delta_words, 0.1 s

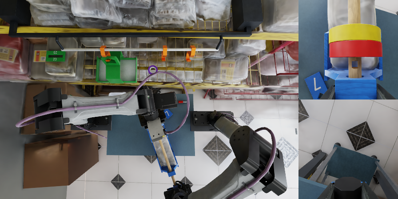R 110 673 -309, 10 97 -23, -94 2 -33, 22. L 13 664 -28, 16 87 -46, -94 -1 -34, 32. Camera 775, -2 99 13, 100 2 0

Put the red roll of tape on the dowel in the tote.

R left 3 down 1 away 6 tipaway 0 close 2 L right 1 down 1 near 2 tipnear 1 close 32
